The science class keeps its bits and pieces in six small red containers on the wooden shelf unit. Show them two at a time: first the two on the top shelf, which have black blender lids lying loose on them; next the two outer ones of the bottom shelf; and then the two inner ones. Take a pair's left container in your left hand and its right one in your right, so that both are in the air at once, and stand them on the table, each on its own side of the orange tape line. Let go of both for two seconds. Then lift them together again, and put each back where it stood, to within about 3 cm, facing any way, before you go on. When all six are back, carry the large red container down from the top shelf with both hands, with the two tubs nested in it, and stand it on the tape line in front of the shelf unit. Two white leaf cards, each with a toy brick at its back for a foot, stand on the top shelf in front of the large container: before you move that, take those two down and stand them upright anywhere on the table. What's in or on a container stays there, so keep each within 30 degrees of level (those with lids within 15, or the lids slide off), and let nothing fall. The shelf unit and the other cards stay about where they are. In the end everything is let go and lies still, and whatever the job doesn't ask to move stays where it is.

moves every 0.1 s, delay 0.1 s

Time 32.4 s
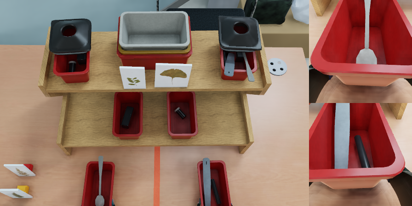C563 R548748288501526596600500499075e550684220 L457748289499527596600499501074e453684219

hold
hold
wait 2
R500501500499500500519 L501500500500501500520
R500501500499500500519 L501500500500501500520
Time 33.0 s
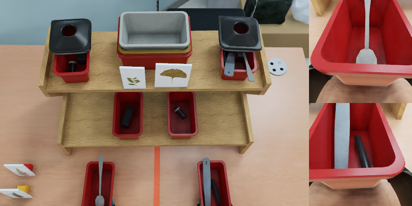C563 R548748288501528596600500499078e550684220 L457748288500527596600499501077e453684219

R500498500501500500514 L500500500500500500514
R500495502
R500497501
hold
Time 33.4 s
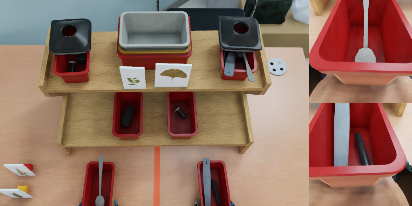C563 R548748288501528596600500499092e550684220 L458749288500527596600499500091e453684219

hold
hold
hold
hold
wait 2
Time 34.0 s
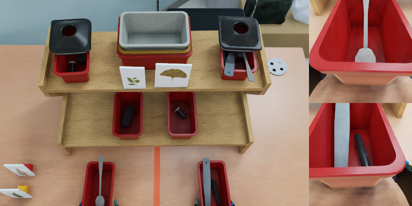C563 R548748288501527596600500499092e550684220 L458749288500527596600499500091e453684219

hold
hold
hold
hold
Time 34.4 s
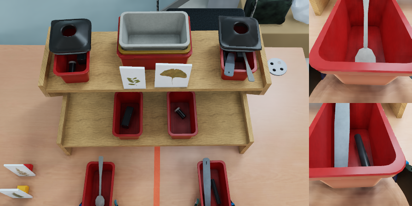C563 R548748288501527596600500499092e550684220 L458749288500527596600499500091e453684219

hold
hold
hold
hold
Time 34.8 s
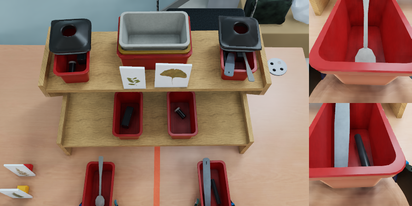C563 R548748288501527596600500499092e550684220 L458749288500527596600499500091e453684219

hold
hold
hold
R500500500500500500460 L500500500500500500460
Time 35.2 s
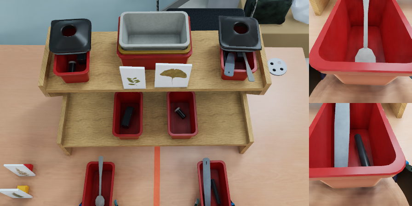C563 R548748288501527596600500499092e550684220 L458749288500527596600499500091e453684219

R500500500500500500460 L500500500500500500460
R500500500500500500473 L500500500500500500473
R500500501500500500477 L500500500500500500478
R500500500500500500477 L500500500500500500478
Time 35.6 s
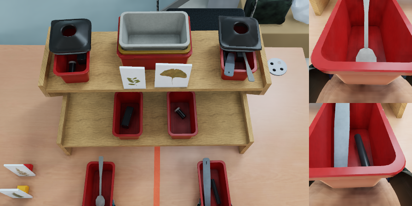C563 R548748288501527596600500499074e550683220 L458749288500527596600499500073e453684218

R500500500500500500477 L500500500500500500478
R500492500 L500492500
R500485500 L500484500
R505466500 L494466500
R511449502502501499490 L488451501
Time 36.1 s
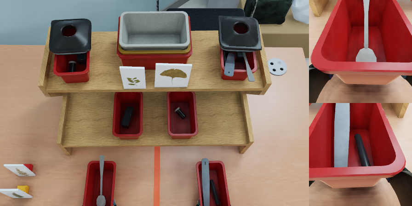C563 R547745287500530595600501499074e551681216 L458745288501530595600498500073e451681215

R517437503503502499490 L481439503503498501490
R517436503503502500490 L480437503503497500490
R515446511503502500490 L483447510503498500490
R511458518 L487459517
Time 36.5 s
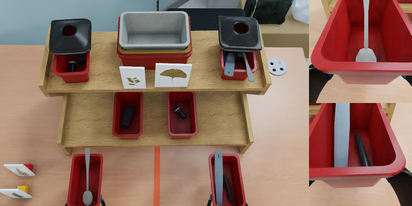C563 R554725287504530595600500496074e559669205 L451725289497530595600498503073e444670205

R506473535 L492475533502499500490
R504484549503501499490 L496485547
R501489562503501500490 L499491560503499500490
R500489568504501500490 L500491567504499500490
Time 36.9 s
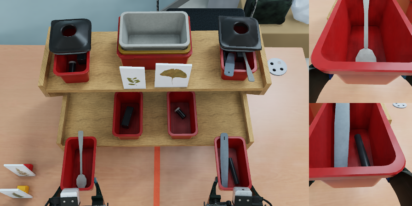C563 R556717304505531595600500495074e562672212 L448717305495530595600498506073e441673211

R500492569504501499490 L501494567503499500490
R501494568503501499490 L500495566
R501495561 L500496560502498500490
R501495555503501500490 L500497553
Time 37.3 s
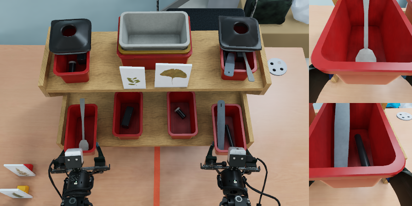C563 R556716327506529595600500494074e561682227 L447716328494529595600498507073e441684227

R500504535 L501506533
R499510519 L500512518
R500514507 L501516506
R500513503 L502514503
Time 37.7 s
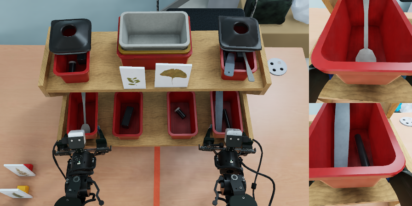C563 R556720338507529596600500493074e559686239 L447720339492529595600498509073e444687238

R500505503501500500519 L502506502501500501520
R499501502500500500519 L502502501500500500520
R499500501500500500514 L502501500500500500515
hold
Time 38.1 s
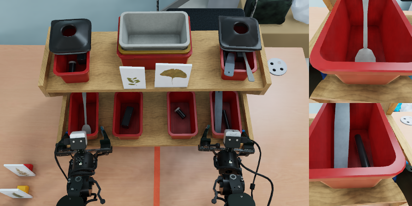C563 R556722339507527596600500493092e558686241 L447722340492528596600499509091e445688240

hold
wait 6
R500500491 L501499492
R499499482 L501499483
R498497463 L502497464
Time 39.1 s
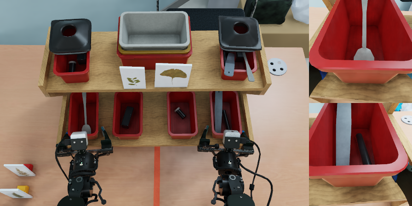C563 R555723336506528596600500494092e558685237 L448722337492527596600498508091e445687236

R499493451 L502495450
R494492453 L505492452500501500500
R489490460500499500500 L509490460500502500500
R472490478501495500500 L526491478500505501500
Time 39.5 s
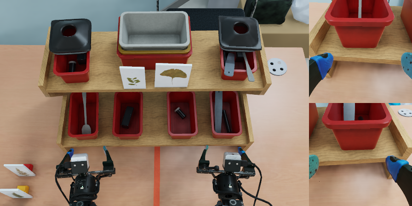C563 R553721321506528596600500493092e559683225 L451720321493528596600497508091e444684224

R457493490500492500500 L541494491500508501500
R443494500500490501500 L556495500500511499500
R439495503500490501500 L560496503500511499500
R454494504501492501500 L546495504501508499500
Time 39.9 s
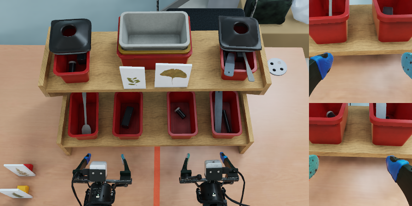C563 R533719317494529596600499506092e556682221 L471718318506527596600500494091e447684221

R471495503501495501500 L529498503500505499500
R489497502 L511501501
R496498502 L504501500
hold
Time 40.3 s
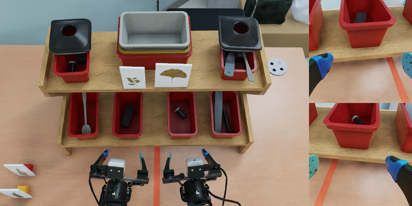C563 R525717318490528595599500511092e553684223 L479717319510526596599499489091e449685223

hold
hold
hold
hold
hold
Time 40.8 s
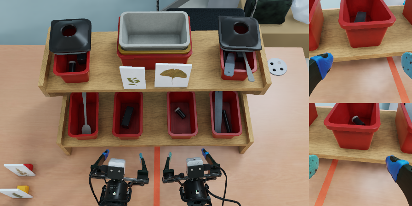C563 R525717318490528595599500511092e553684224 L479717318510527596599499490091e450686224

R500503507 L500503507
R499506514 L501506514
R498510527 L503509527
R497513535500499501500 L503512536
R497509537 L503508537
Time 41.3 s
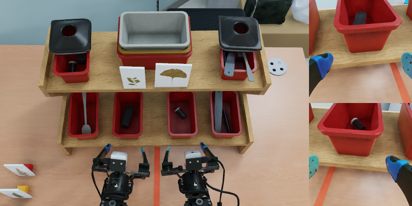C563 R524720327489528595599500511092e551687231 L480721328511527596599499489091e452688231

R498505534 L503505533
R498502527 L502503527
R499502521 L500502522
R500503511499500500460 L499501511500500499460e497500512
